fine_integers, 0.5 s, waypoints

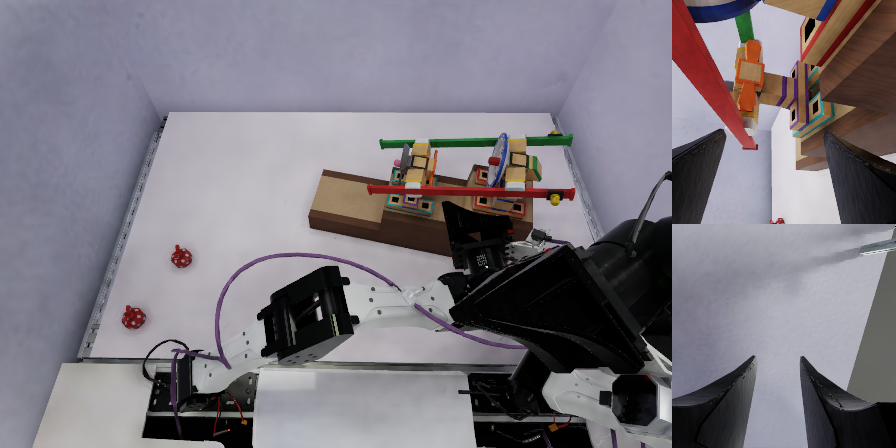R -12 -77 523, -56 82 11, -17 -25 95, 34. L 281 -172 190, 100 2 -7, -6 -30 -95, 79. Camera -110 32 836, 51 2 -86, 1 -100 -2
-1164,-7668,52290,8279,-17639,-21580,3353,28062,-17216,19036,-14943,10730,-13698,7907

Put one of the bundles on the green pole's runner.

-1167,-7672,52297,8279,-17639,-21581,3426,28761,-9336,26075,-17153,8775,-14938,7885
